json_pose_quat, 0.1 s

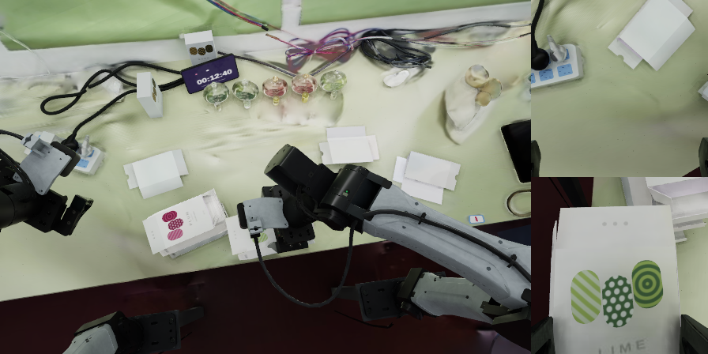R 174 -19 160, -4 51 -86, 100 10 1, 75. L 274 341 239, 44 -9 -89, -56 -81 -19, 97. Camera 62 3 809, 31 -4 -95, -14 -99 0
{"right": {"position": [0.174, -0.019, 0.160], "rotation": [0.195, -0.648, -0.714, -0.181], "gripper": 0.075}, "left": {"position": [0.274, 0.341, 0.239], "rotation": [0.025, -0.922, 0.311, -0.228], "gripper": 0.097}}

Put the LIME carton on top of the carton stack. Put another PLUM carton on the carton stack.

{"right": {"position": [0.171, 0.013, 0.175], "rotation": [0.198, -0.641, -0.718, -0.188], "gripper": 0.073}, "left": {"position": [0.277, 0.350, 0.251], "rotation": [0.044, -0.925, 0.298, -0.231], "gripper": 0.098}}
